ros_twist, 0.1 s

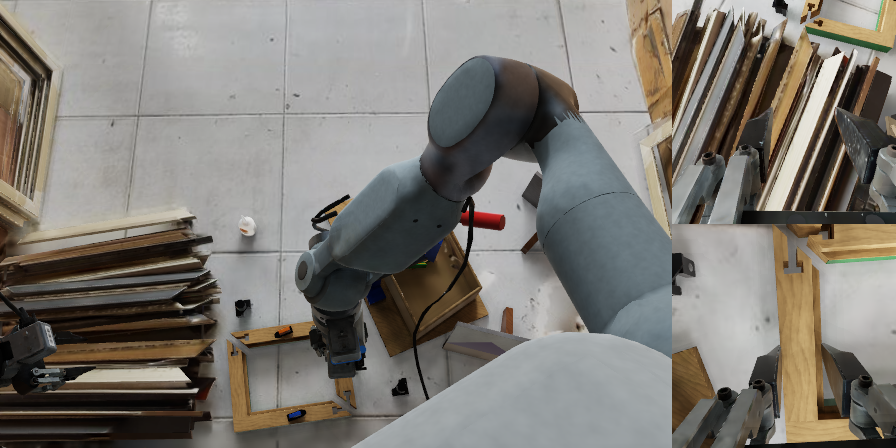R 281 -84 29, -19 8 -98, 37 93 0, 30. L 452 258 195, -6 -56 -82, -99 10 0, 45. Camera 105 27 1190, 32 -18 -93, -50 -87 0

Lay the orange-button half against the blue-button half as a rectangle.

right_twist: {linear: {x: 0.005, y: -0.003, z: -0.018}, angular: {x: 0.00, y: 0.00, z: 0.00}}
right_gripper: {position: 0.000}
left_twist: {linear: {x: 0.000, y: 0.000, z: 0.000}, angular: {x: 0.00, y: 0.00, z: 0.00}}
left_gripper: {position: 0.045}
